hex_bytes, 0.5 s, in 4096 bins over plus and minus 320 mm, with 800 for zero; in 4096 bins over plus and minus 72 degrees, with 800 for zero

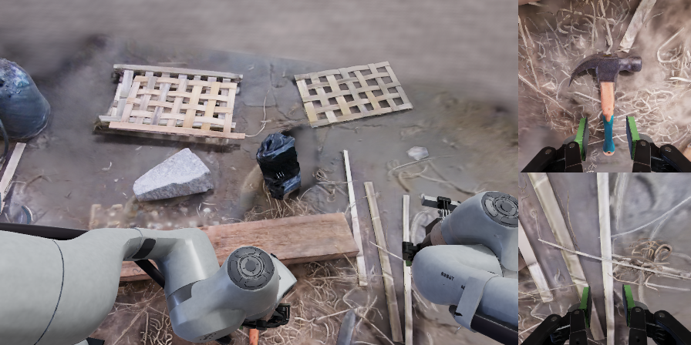R 390 864 210, 0 100 0, 98 0 -17, 40. L -13 861 72, 0 99 -13, 100 -1 -6, 47. Camera 950, 0 88 47, 100 0 0

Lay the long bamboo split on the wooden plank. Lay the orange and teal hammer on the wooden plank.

7FF8018DB80C8018008C78178028CF80C7F47FC76E
